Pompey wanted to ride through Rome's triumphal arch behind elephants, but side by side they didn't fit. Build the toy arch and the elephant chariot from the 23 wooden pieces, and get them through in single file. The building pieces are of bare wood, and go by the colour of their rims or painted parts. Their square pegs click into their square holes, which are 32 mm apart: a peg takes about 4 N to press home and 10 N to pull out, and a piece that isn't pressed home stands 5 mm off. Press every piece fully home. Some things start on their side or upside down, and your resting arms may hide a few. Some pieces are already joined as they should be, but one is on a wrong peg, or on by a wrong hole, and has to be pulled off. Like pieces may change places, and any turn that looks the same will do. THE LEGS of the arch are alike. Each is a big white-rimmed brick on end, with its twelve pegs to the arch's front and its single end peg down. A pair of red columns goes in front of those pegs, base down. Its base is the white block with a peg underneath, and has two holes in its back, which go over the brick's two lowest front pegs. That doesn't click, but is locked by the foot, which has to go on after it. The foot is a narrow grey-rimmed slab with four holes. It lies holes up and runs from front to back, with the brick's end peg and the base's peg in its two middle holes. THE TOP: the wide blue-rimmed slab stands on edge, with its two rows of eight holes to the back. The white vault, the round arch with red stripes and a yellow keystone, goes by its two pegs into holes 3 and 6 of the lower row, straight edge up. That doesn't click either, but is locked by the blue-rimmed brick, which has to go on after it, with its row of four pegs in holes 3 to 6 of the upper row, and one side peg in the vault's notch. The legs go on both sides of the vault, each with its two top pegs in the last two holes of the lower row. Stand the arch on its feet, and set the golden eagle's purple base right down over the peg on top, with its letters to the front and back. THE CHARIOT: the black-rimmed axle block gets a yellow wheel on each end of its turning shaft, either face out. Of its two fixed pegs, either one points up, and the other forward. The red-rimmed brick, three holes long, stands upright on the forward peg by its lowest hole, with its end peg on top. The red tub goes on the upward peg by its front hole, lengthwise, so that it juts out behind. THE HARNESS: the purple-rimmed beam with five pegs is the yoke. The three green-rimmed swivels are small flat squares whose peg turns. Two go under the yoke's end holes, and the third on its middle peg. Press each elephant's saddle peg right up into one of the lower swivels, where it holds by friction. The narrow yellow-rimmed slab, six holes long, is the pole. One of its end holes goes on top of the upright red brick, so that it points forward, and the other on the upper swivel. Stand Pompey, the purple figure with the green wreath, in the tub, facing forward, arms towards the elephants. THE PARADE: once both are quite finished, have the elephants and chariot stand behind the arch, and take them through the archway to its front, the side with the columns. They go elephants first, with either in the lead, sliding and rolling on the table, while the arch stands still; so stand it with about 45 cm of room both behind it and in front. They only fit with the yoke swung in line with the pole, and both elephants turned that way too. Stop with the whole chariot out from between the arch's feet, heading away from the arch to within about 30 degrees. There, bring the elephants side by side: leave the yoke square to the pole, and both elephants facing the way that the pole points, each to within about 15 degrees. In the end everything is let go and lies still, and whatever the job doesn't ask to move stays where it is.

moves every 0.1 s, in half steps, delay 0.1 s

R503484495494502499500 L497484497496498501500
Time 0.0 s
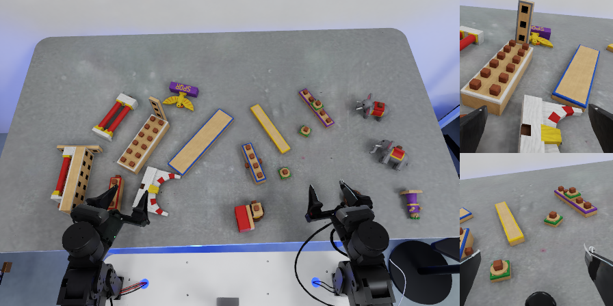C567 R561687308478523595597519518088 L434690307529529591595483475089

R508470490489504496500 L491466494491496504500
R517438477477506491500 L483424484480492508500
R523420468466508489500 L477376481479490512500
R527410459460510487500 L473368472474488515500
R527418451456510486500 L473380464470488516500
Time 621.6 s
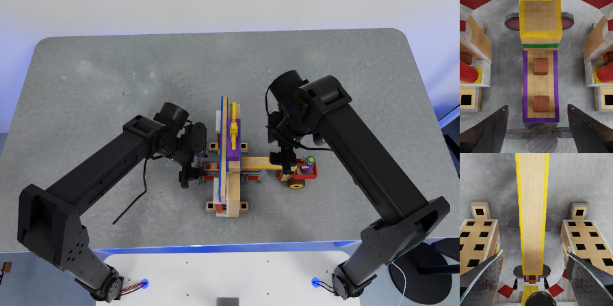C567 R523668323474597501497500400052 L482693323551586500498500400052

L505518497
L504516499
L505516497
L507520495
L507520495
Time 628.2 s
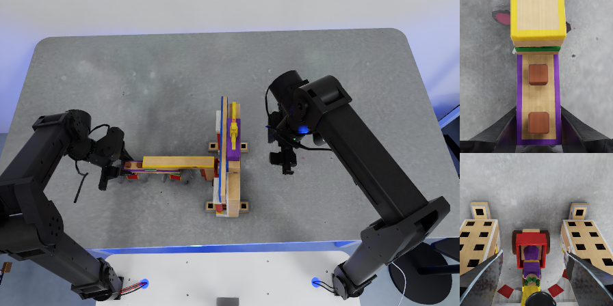C567 R523668322474597501498500400052 L428698324551586498497499400031

L433500496
L434500494502500500490
L434500494
L440500495
L460500498
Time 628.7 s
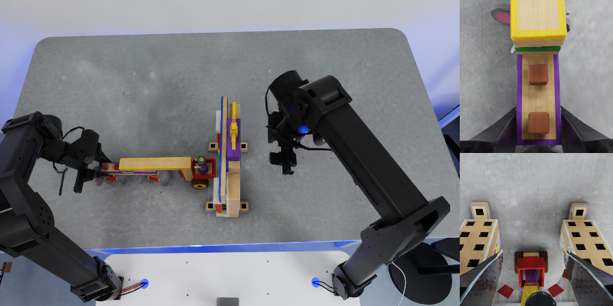C567 R523668322474597501498500400052 L413698323551586499498500400031

L468500497
L470500498
L468500497
L474500497
L486500499
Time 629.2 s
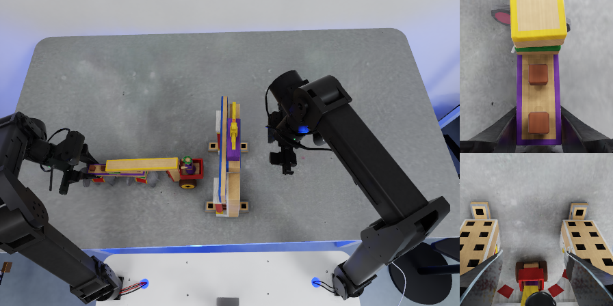C567 R523668322474597501498500400052 L405698322551586499497500400031

L488500499
L487500501
L484500501
L484500501
L482500498
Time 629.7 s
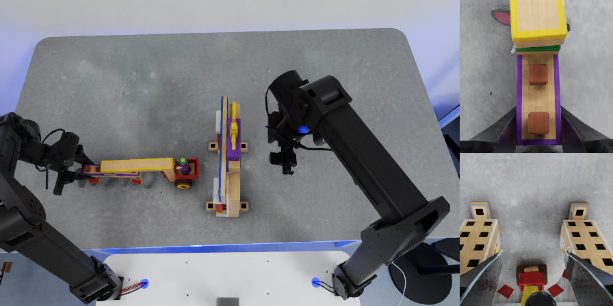C567 R523668322474597501498500400052 L402698322551586498496500400031

L488500499
L494500501
hold
hold
hold
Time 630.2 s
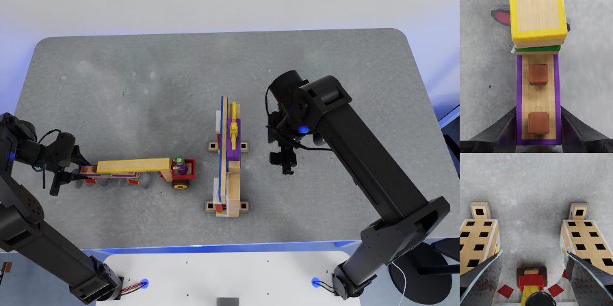C567 R523668322474597501498500400052 L400698321551586498497500400031

hold
hold
hold
L501500494500482500490
L501500484500466500490
L503502478500456500490
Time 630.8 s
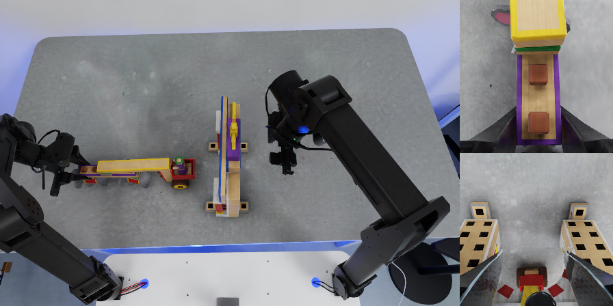C567 R523668322474597501498500400052 L400698321551586501502500400031

L504502482500452500490
L505500487500452500490
L505500487500452500490
L507500487502450498490
L509500488502450498490
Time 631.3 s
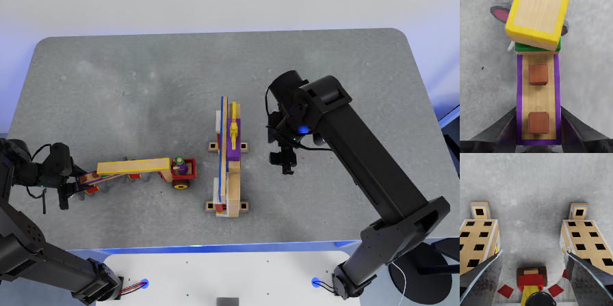C567 R523668322474597501498500400052 L401698315548586518535500406031

L510500490500450498490
L513500488500452498490
L514500491500450498490
L514500491502450498490
L514500491500450498490
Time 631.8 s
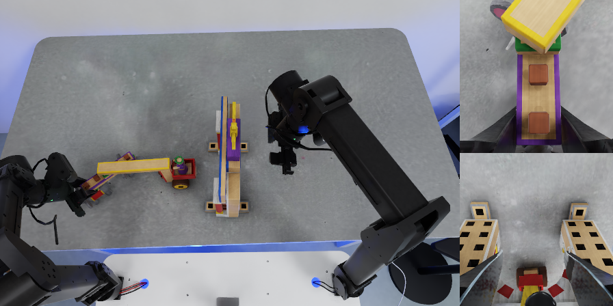C567 R523668322474597501498500400052 L403698310538586534567500426031

L516500491500452498490
L518500494500452498490
L516500493500450500490
L513498495500448500490
L511500496500446500490
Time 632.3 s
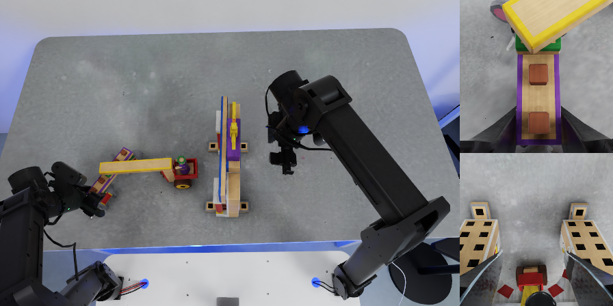C567 R523668322474597500498500400052 L409698307526586545588499452031

L511500498502446502490
L506498501502448502490
L498498502502460502490
L495500503502464502490
L497500503501464504490
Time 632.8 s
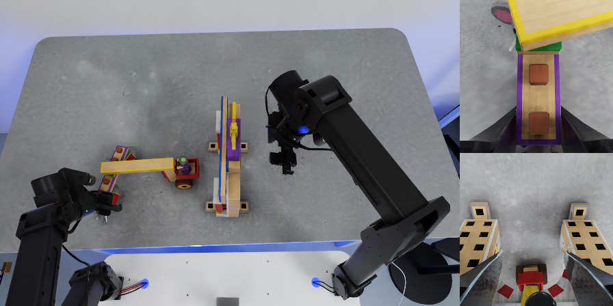C567 R523668322474597500498500400052 L414698306513586549598497480031

L499500504501462504490
L493500503501470504490
L492502500501468504490
L494502501499466504490
L492502500501474504490
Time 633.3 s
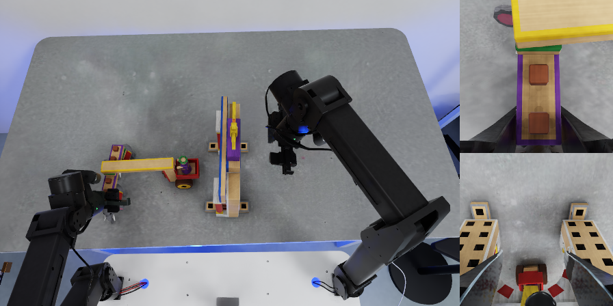C567 R523668322474597500498500400052 L417698306503586550600498497031

L488502499501482504490
L488502499501488504490
L488502499501490504490
L488502499501492504490
L488502499501492504490
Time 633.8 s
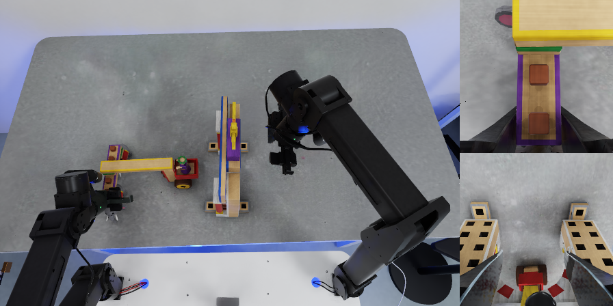C567 R523668322474597500498500400052 L417698306500587550600498504031

L488502499501494504490
L492500500
L492500500
L492500500
L492500500
L492500500
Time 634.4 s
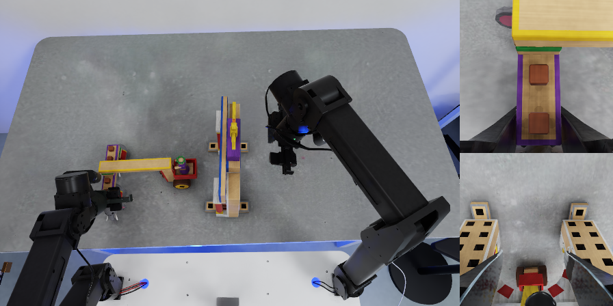C567 R523668322474597500498500400052 L416698306499586551600498506031

L494500501
hold
hold
hold
hold
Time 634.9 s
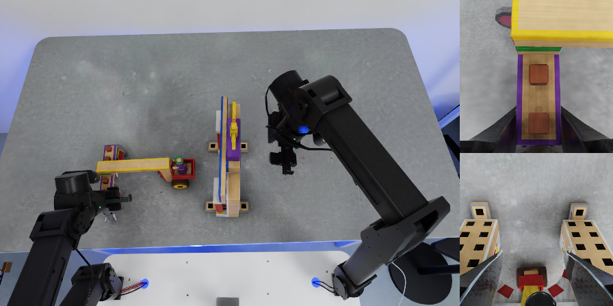C567 R523668322474597500498500400052 L415698306496586551600500507031

L502500500500500498515
L502500500500500498515
L504500501500500498513
L514496503503504495500
L514496503503506495500
L512496503501504494500
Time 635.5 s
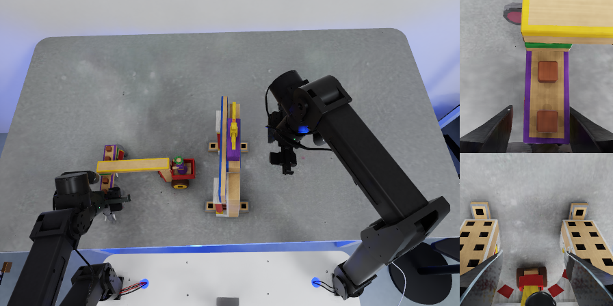C567 R523668322474597500498500400052 L414699306494587550600502509044

L508498502
L504492499
L503482497
L502450480500498498500
L503422468499494496500
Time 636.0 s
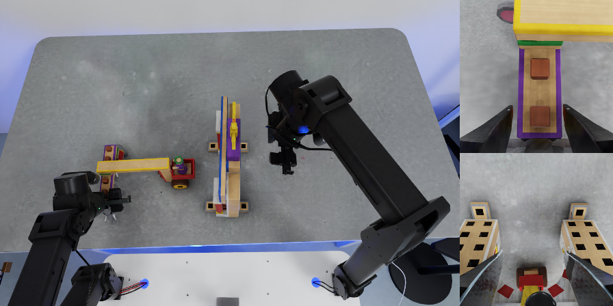C567 R523668322474597500498500400052 L415697305496587550600500508044

L501426478492482488500
L495448493484472480500
L494462507483468476500
L495464515485466476500
L494468519485466476500
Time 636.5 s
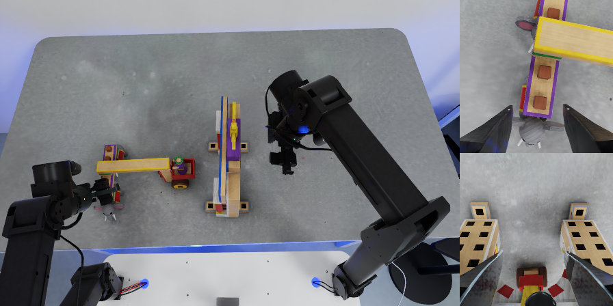C567 R523668322474597500498500400052 L414683304499591542596490525044

L491470521484464478500
L490474520484464480500
L489478522486464481500
L489484524484464480500
L489488524484464480500
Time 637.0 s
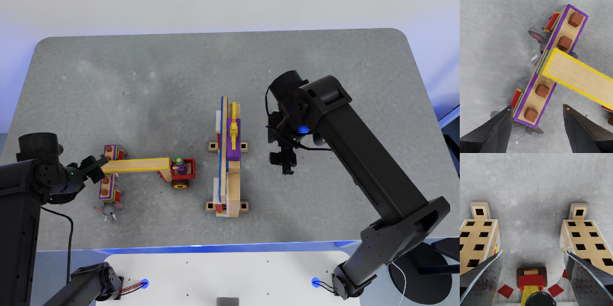C567 R523668322474597500498500400052 L412677309503595531583480552044

L487492524483462482500
L487494524483462482500
L484500525483462484500
L484504525483462484500
L482508525481462484500
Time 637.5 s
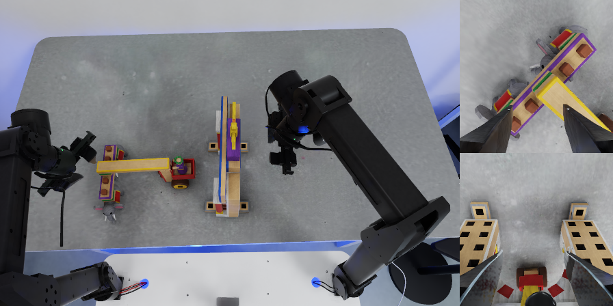C567 R523668322474597500498500400052 L409676316509597521562478576044

L482510525481462484500
L483516523481462486500
L483520523481462486500
L481524523481462486500
L479526522480462488500
